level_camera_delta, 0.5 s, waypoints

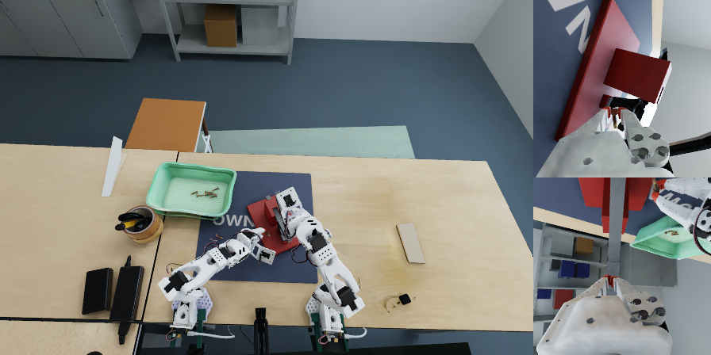R 56 677 306, -41 55 73, -87 2 -50, 0. L 6 795 295, 65 48 59, 21 -86 47, 9. Camera 871, 2 85 52, 100 -2 0

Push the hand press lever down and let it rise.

R499494499503499502500 L359469601489438522491
